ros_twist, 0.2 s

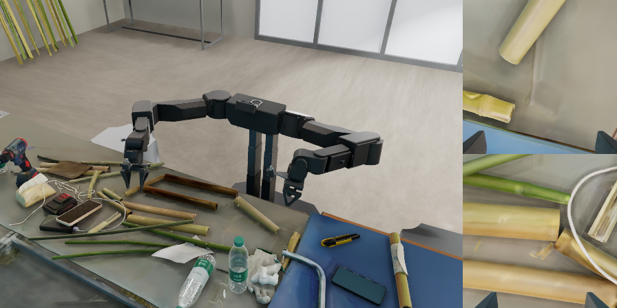R 719 -215 121, 46 20 -86, 38 -92 -2, 52. L 503 343 138, 16 -11 -98, -95 -30 -12, 64. Base. Camera 1524 688 1059, -71 -41 -56, -50 87 0

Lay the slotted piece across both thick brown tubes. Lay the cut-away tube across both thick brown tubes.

right_twist: {linear: {x: 0.082, y: -0.032, z: -0.011}, angular: {x: -0.01, y: 0.03, z: -0.37}}
right_gripper: {position: 0.052}
left_twist: {linear: {x: 0.003, y: -0.157, z: -0.006}, angular: {x: 0.04, y: 0.03, z: -0.44}}
left_gripper: {position: 0.065}
cmd_vel: {linear: {x: 0.000, y: 0.000}, angular: {z: 0.00}}
